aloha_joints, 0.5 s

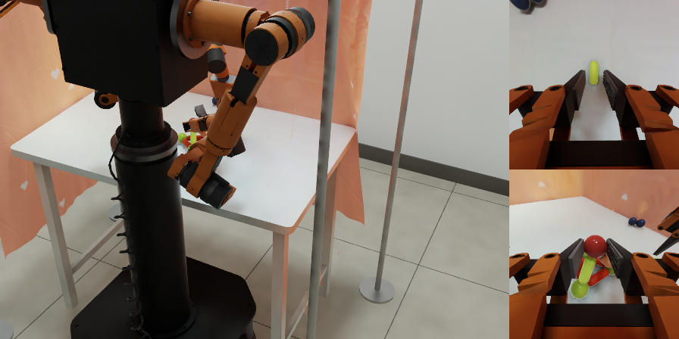R joints 86 -113 -93 -77 41 42 -87, 387 112 89, 56 69 -46, 80 -59 8, 34. L joints -105 -111 146 -77 20 92 -60, 513 36 67, 40 2 -92, 7 -100 1, 27. Camera -1054 -867 1056, 74 39 -55, 47 -88 0
[-1.836, -1.943, 2.550, -1.348, 0.341, 1.600, -1.054, 0.38, 1.507, -1.980, -1.619, -1.341, 0.710, 0.732, -1.510, 0.46]

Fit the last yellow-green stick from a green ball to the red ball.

[-1.846, -1.931, 2.521, -1.196, 0.338, 1.445, -1.081, 0.39, 1.507, -1.980, -1.619, -1.341, 0.710, 0.732, -1.510, 0.39]
